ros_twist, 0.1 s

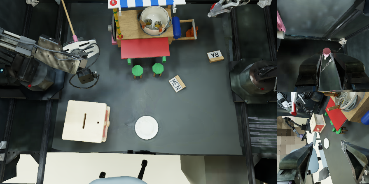R 176 -218 259, -34 87 -36, 40 -22 -89, 59. L 98 273 181, 65 27 -71, -38 93 1, 14. Camera -239 26 818, 22 1 -97, 2 -100 -1

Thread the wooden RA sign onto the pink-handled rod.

right_twist: {linear: {x: -0.007, y: -0.024, z: -0.046}, angular: {x: -0.26, y: -0.25, z: 0.30}}
right_gripper: {position: 0.060}
left_twist: {linear: {x: -0.072, y: -0.007, z: 0.130}, angular: {x: 0.02, y: -0.03, z: -0.11}}
left_gripper: {position: 0.000}
